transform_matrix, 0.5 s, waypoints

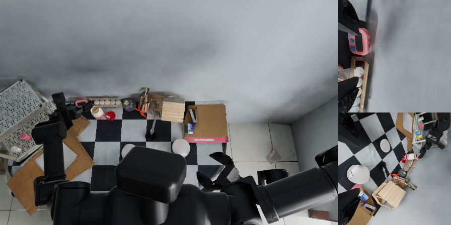R 177 -172 269, 52 65 -55, 78 -62 1, 82. L 525 440 85, 70 -13 -70, 3 -97 22, 82. Camera 41 -38 1322, 33 1 -95, 0 -100 -1
right matrix: 0.341 0.782 0.522 0.177 0.438 -0.623 0.648 -0.172 0.832 0.007 -0.555 0.269; gripper: 0.082
left matrix: 0.713 0.032 0.701 0.525 0.177 -0.975 -0.135 0.440 0.679 0.220 -0.700 0.085; gripper: 0.082

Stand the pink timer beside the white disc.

right matrix: 0.363 0.771 0.523 0.169 0.441 -0.637 0.633 -0.200 0.821 0.001 -0.571 0.286
left matrix: 0.713 0.033 0.700 0.525 0.177 -0.975 -0.135 0.440 0.678 0.220 -0.701 0.085
